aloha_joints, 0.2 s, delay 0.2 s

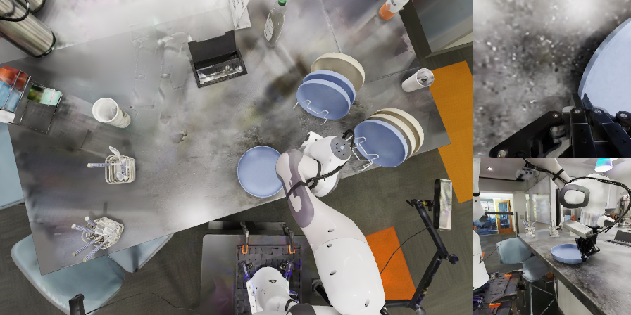R joints -3 14 -6 -127 17 135 -44, 520 -55 27, -7 19 -98, -34 92 20, 5. Camera 450 206 988, 10 -6 -99, 2 -100 6
[-0.056, 0.249, -0.112, -2.216, 0.300, 2.350, -0.761, 0.05]

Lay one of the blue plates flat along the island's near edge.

[-0.056, 0.251, -0.110, -2.213, 0.306, 2.350, -0.770, 0.00]
